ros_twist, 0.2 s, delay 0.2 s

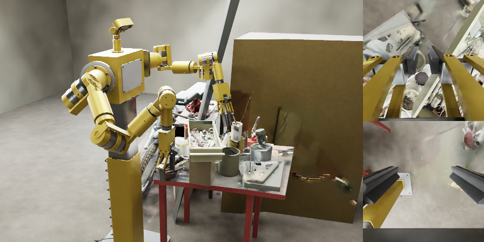R 431 -464 247, 0 1 -100, -1 -100 -1, 91. L 574 70 324, 29 -26 -92, -58 -81 5, 19. Camera 934 -1679 985, -32 88 -34, 94 34 0

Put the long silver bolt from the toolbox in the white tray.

right_twist: {linear: {x: 0.000, y: 0.000, z: 0.000}, angular: {x: 0.00, y: 0.00, z: 0.00}}
right_gripper: {position: 0.091}
left_twist: {linear: {x: -0.162, y: -0.058, z: -0.007}, angular: {x: 0.61, y: 0.29, z: -1.36}}
left_gripper: {position: 0.015}
